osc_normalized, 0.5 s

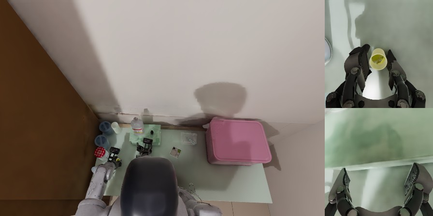R 455 103 43, 80 21 -56, -4 -91 -40, 106. L 326 288 20, 47 -9 -88, -19 -98 0, 27. Camera 79 -36 1306, 49 0 -87, 3 -100 2

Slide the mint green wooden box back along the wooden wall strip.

[0.078, -0.001, -0.001, 0.000, 0.000, 0.000, -0.76, 0.000, 0.000, 0.000, 0.000, 0.000, 0.000, 0.58]
